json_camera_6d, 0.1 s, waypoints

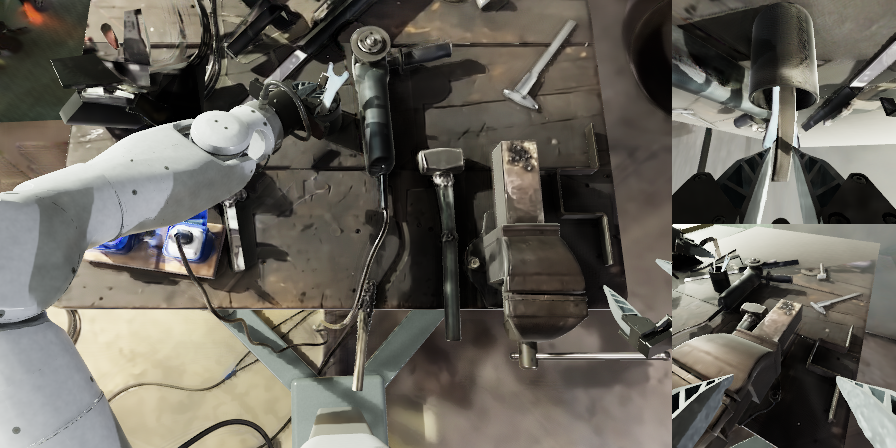R 402 73 689, -33 -56 76, 91 -41 10, 82. L -27 -226 846, 53 -52 67, -81 -56 19, 16. Camera 888, 0 -26 -97
{"right": {"position": [0.402, 0.073, 0.689], "rotation": [-0.254, -0.721, -0.645, 0.907, -0.409, 0.099], "gripper": 0.082}, "left": {"position": [-0.027, -0.226, 0.846], "rotation": [-0.275, 0.640, 0.717, -0.805, -0.561, 0.192], "gripper": 0.016}}

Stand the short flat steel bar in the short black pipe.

{"right": {"position": [0.402, 0.073, 0.689], "rotation": [-0.254, -0.721, -0.645, 0.907, -0.409, 0.099], "gripper": 0.082}, "left": {"position": [-0.028, -0.223, 0.853], "rotation": [-0.277, 0.643, 0.714, -0.807, -0.559, 0.190], "gripper": 0.002}}
